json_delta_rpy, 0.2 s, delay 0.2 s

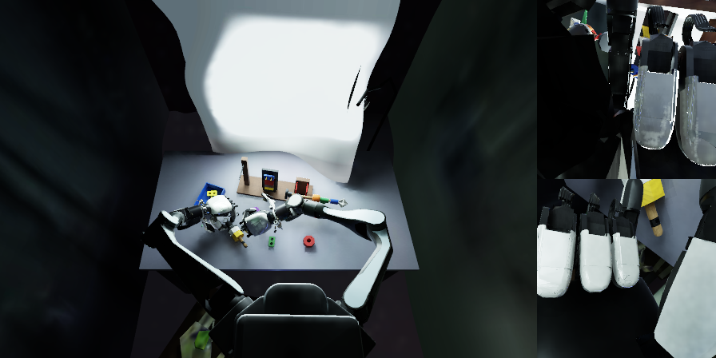R 369 145 82, 13 14 -98, 59 -81 -4, 55, tips 41 117 75, 45 35 81, 22 79 11, 36 77 -2, 48 77 -19. L 362 249 24, -40 -49 -77, 75 -66 3, 25, tips 21 -98 80, 21 -46 81, 16 -73 18, 32 -72 8, 49 -71 -4. Camera -127 50 1248, 51 3 -86, 6 -100 0

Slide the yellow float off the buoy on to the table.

{"right": {"position": {"x": -3.7, "y": 14.2, "z": 4.0}, "rotation": {"roll": 0.1, "pitch": -0.8, "yaw": 0.4}, "grip": 0.67, "index": {"index_x": -0.1, "index_y": -0.9, "index_z": 0.1}}, "left": {"grip": 0.11}}
